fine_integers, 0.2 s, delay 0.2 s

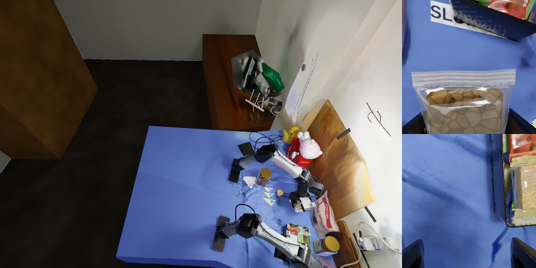R 331 -257 173, -1 29 -96, 100 1 -1, 72. L 421 43 129, 19 -35 -92, -90 -44 -2, 62. Camera -34 -550 1382, -19 59 -78, 95 30 0
33130,-25707,17317,-20541,-20698,-2957,7172,42118,4343,12940,24534,-15448,5251,6247

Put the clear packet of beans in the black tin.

33149,-25710,17338,-20545,-20705,-2965,7186,42803,-3357,14534,23244,-16294,5864,6066
